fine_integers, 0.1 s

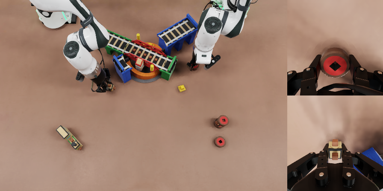R 446 -177 23, 6 26 -96, -98 21 -1, 32. L 321 286 15, 0 -1 -100, 65 -76 1, 52. Camera 859 22 1059, -33 -1 -94, 0 100 -1
44632,-17682,2307,-18334,22743,2378,3180,32109,28600,1543,29439,10786,19,5200

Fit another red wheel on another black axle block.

44978,-17298,5786,-18541,22545,2930,0,32308,28285,5126,29141,10928,-110,1170
